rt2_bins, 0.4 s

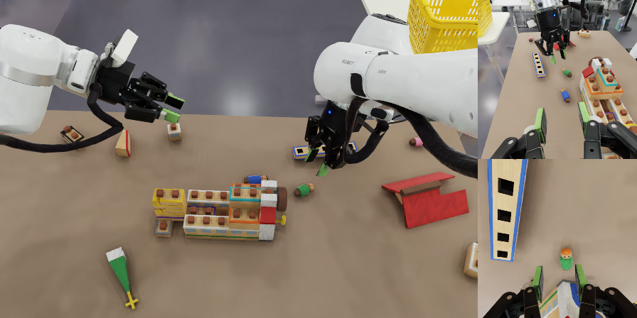R 571 -185 67, -22 24 -95, -87 -49 7, 45. L 603 127 196, -7 -91 -40, -99 1 16, 45. Camera 12 -32 778, 62 3 -78, 4 -100 0

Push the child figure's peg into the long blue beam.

0 119 129 126 157 134 135 123 128 128 128 128 128 128 127
